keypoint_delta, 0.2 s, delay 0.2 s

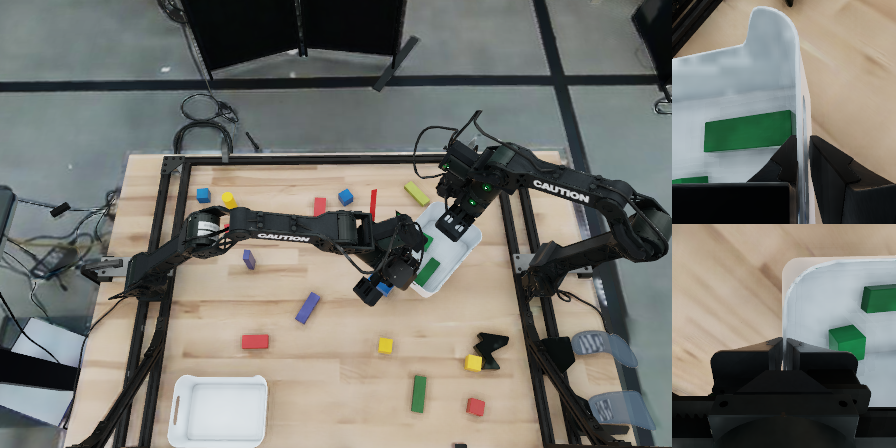R 267 947 441, -16 99 -3, -67 -13 -73, 2. L 140 953 305, 59 79 -17, -64 33 -69, 5. Camera 1072, -2 91 42, 100 2 0

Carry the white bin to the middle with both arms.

R475492504497500494503501500 L477494501505497505497501497
